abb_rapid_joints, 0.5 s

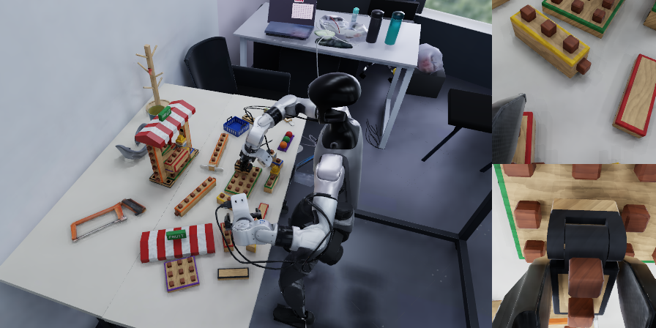R joints -87 -33 76 12 -29 -21 73, 316 -26 51, 26 -1 -97, 5 100 0, 31. L joints -6 61 19 3 -27 20 -85, 235 220 97, 30 -79 -53, -90 -42 12, 82. Camera 13 864 972, 23 -68 -70, -95 -31 0
T_ROB_R: MoveAbsJ [-87.3,-32.9,76.3,12.2,-29.2,-21.3,72.7], vmax, fine, tool0;
T_ROB_R: g_MoveTo 31.2;
T_ROB_L: MoveAbsJ [-6.0,60.7,19.3,2.9,-27.1,20.1,-84.8], vmax, fine, tool0;
T_ROB_L: g_MoveTo 81.8;

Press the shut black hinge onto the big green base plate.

T_ROB_R: MoveAbsJ [-86.5,-32.2,77.0,13.3,-30.4,-21.6,71.3], vmax, fine, tool0;
T_ROB_R: g_MoveTo 19.2;
